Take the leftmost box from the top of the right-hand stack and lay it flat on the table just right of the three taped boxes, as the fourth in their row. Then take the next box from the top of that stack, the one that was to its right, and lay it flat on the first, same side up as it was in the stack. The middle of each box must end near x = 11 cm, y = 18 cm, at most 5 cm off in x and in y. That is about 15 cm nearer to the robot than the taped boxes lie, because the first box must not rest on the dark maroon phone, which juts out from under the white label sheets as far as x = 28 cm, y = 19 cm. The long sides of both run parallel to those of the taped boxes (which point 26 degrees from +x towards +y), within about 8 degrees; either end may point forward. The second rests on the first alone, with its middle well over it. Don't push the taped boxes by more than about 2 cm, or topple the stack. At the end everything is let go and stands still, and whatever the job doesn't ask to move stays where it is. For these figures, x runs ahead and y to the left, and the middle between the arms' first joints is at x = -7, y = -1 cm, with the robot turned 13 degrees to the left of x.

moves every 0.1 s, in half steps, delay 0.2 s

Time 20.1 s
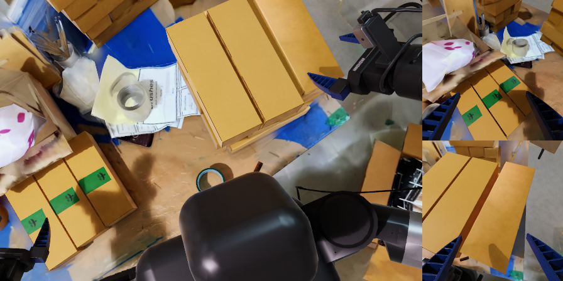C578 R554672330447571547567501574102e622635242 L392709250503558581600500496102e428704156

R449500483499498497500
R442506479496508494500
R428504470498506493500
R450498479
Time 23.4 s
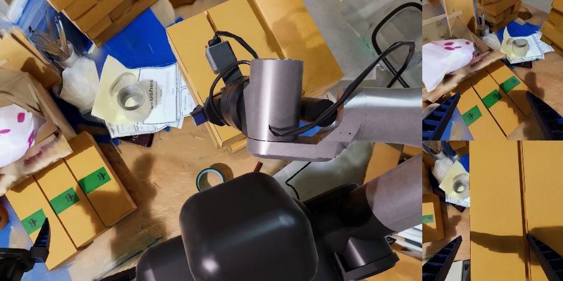C578 R504679311481591538590501544102e581604274 L392709250503558581600500496102e428704156

R499514504
R494514504
R492518504e473484474
R491518501499504497500e466480463
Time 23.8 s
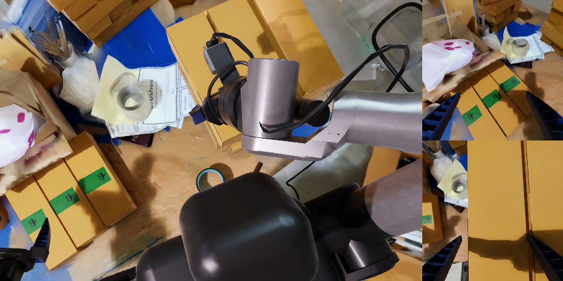C578 R504681313481590539590500543102e578602270 L392709250503558581600500496102e428704156

R492514504501508498500
R490516505502506501500
R491516503500506500500e468488475
R497512501e470488469
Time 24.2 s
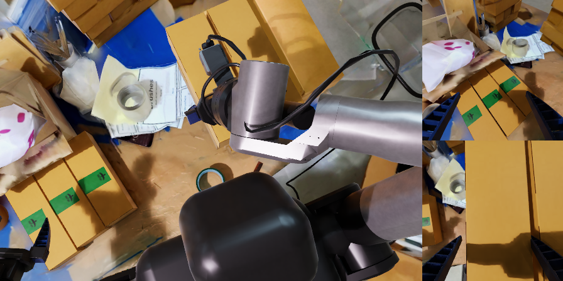C578 R502684313483591539591500541102e573600266 L392709250503558581600500496102e428704156

R496504505
R494506504502504501500
R493510502
R496512501500504500500e475494479
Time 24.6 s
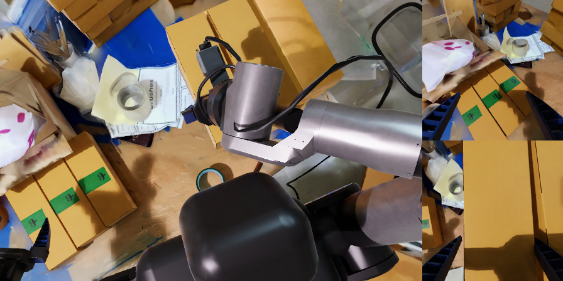C578 R500686313484591540593500538103e567598262 L392709250503558581600500496102e428704156

R496512501e472494476
R499506504
R499502502500502500470
R500500500500502500470
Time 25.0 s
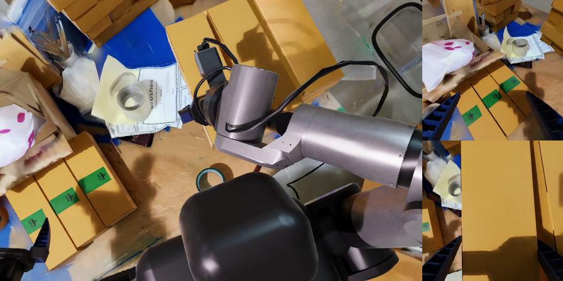C578 R499688314485591540593500536103e564597260 L392709250503558581600500496102e428704156

R500500500500500500482
R500500500500500500486
R500500500500500500487
R500500500500500500488
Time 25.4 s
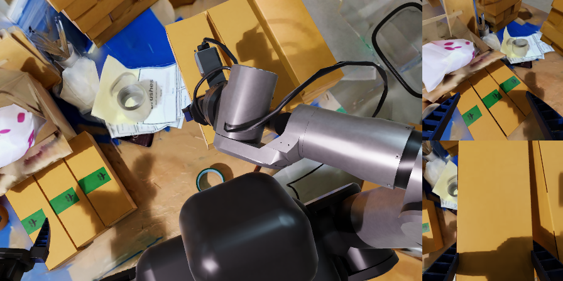C578 R499688314485591540594500535085e563597259 L392709250503558581600500496102e428704156

R500500500500500500488
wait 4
R485480501
R471460505
R446464499501488503490
R432482488500480500490
R435490485500480500490
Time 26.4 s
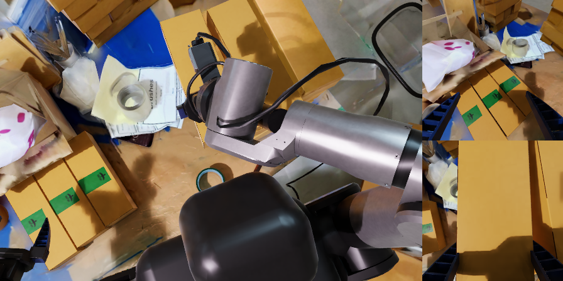C578 R494683314484590539592500538085e560597260 L392709250503558581600500496102e428704156

R434496484500480500490
R431500479500478500490
R430504477500476500490
R430508477499474502490
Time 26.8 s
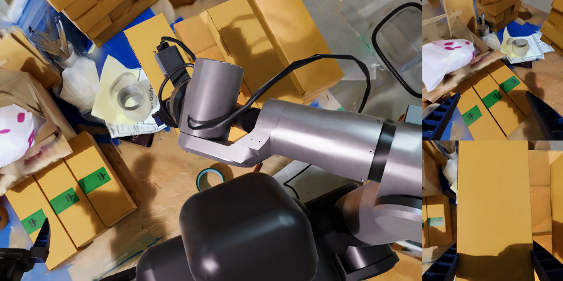C578 R481682310479591536585499552085e554598263 L392709250503558581600500496102e428704156

R430512477499472502490e469514536
R442510479499478502490e475516538
R447524474497474501490
R450540473498468499490
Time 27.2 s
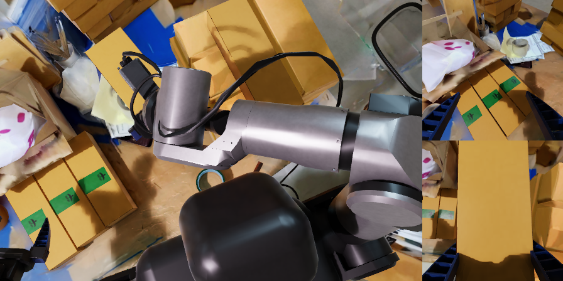C578 R469684306473590533576499565085e548600267 L392709250503558581600500496102e428704156

R468530481500480500490
R481538481500480500490
R484556478500472500490e495520540
R492554479498478499490e495520540
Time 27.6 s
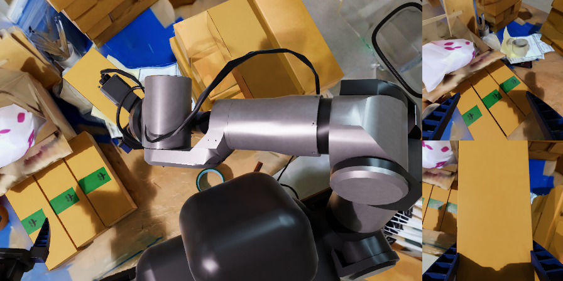C578 R460691302466590527561499579085e544603274 L392709250503558581600500496102e428704156

R495554477496480499490
R493560477498474499490
R499558478500476500490
R499560478500478500490
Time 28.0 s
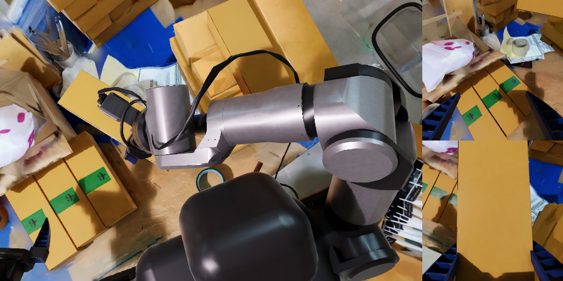C578 R458701298463591521548500588085e542606280 L392709250503558581600500496102e428704156

R497566478498474499490e490540556
R498560474496476499490
R499550477496482499490
R496544480497482501490
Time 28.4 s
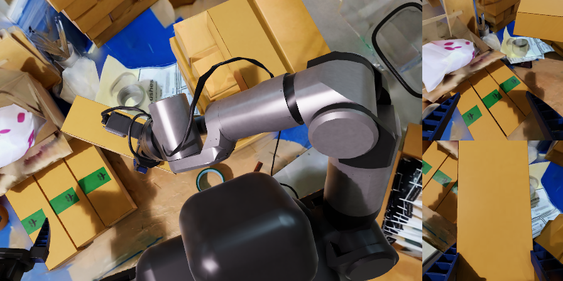C578 R458713294460591515532499595085e540612288 L392709250503558581600500496102e428704156

R498542480498484499490
R499534483498488499490
R499524485496492501490
R499518489498492499490
